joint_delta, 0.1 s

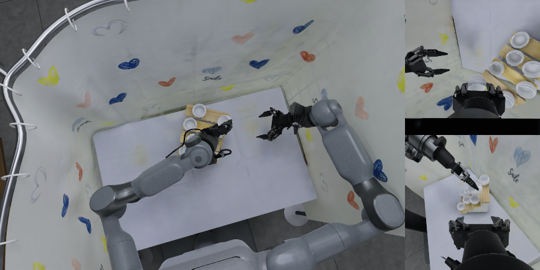R joints 28 6 -66 87 46 -25 -70, 462 -347 288, 17 59 -79, 89 -43 -13, 89. L joints -5 -80 46 -92 49 -7 62, 517 -218 284, 41 -53 -74, 8 83 -55, 61. Camera 245 -47 1587, 19 -5 -98, -27 -96 0

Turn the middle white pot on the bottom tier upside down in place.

R472519491442570566513500 L528508465504464528475489
